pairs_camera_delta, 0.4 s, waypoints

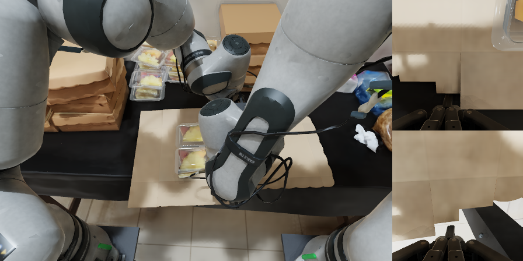R 119 214 725, 23 75 62, 97 -15 -18, 0. L 107 -83 929, 2 37 93, -100 4 1, 0. Camera 724, -3 -59 -81

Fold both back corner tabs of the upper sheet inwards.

R: position x=-4 y=+7 z=+9 rotation rx=-0.8 ry=+0.2 rz=+0.0 grip=+1 | L: position x=+0 y=+2 z=+2 rotation rx=+0.6 ry=+0.1 rz=-0.1
